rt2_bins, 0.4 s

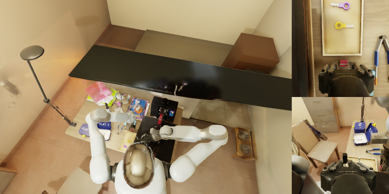R 258 39 251, -3 78 -62, 98 -9 -16, 14. L 458 103 20, 0 1 -100, 32 95 0, 39. Camera -101 -20 1455, 56 -2 -83, -2 -100 1

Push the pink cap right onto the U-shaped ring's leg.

0 128 128 128 128 128 128 254 128 128 128 127 128 128 224
